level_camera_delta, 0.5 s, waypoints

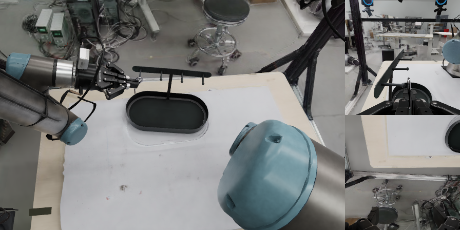R 405 347 569, -9 88 47, -98 0 -18, 87. L -63 588 471, 94 31 14, 15 0 -99, 6. Camera 760, 8 85 53, 100 -9 0

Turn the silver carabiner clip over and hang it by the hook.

L500501512500500500494
